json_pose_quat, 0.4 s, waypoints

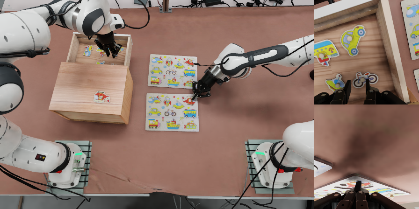R 323 -153 17, -54 54 -64, -71 -70 1, 0. L 502 293 198, -13 5 -99, -36 -93 0, 30. Camera -52 39 1041, 31 2 -95, 0 -100 -2
{"right": {"position": [0.323, -0.153, 0.017], "rotation": [0.160, -0.836, 0.351, 0.390], "gripper": 0.000}, "left": {"position": [0.502, 0.293, 0.198], "rotation": [0.013, -0.980, 0.184, 0.069], "gripper": 0.030}}

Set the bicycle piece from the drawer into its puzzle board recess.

{"right": {"position": [0.328, -0.145, -0.003], "rotation": [0.163, -0.835, 0.353, 0.390]}, "left": {"position": [0.483, 0.298, 0.176], "rotation": [0.011, -0.978, 0.202, 0.059], "gripper": 0.029}}
